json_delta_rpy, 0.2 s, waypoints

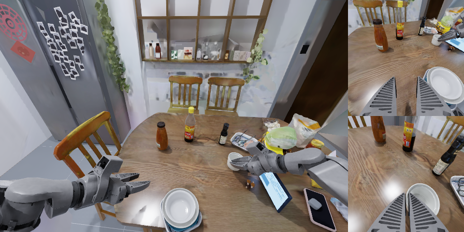R 535 -284 63, 57 41 -71, 67 -73 12, 7. L 379 156 156, 57 -48 -66, -58 -81 9, 54. Base. Camera 50 27 671, 84 0 -54, 0 -100 0

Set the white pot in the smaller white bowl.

{"right": {"position": {"x": -0.4, "y": -0.2, "z": 4.6}, "rotation": {"roll": -0.2, "pitch": -0.1, "yaw": -0.1}, "grip": 0.00}, "left": {"position": {"x": -0.2, "y": -0.3, "z": 0.2}, "grip": 0.46}, "base": {"forward": -0.3, "left": -0.1, "turn_left": 0.0}}
